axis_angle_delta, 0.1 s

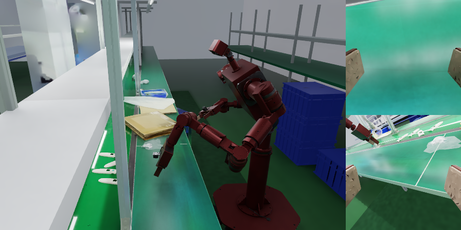R 407 -92 145, 71 67 -22, 55 -72 -42, 74. L 703 454 92, 41 -4 -91, -11 -99 -1, 74. Base. Head 6 60. Camera 689 1529 762, -5 -94 -34, -100 5 0

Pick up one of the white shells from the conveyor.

right position: 0.0 0.0 0.0; gripper: 7.4
left position: 0.0 0.0 0.0; rotation: -0.15 -0.11 -0.98 0.1
base: 1.0 0.1 -0.4
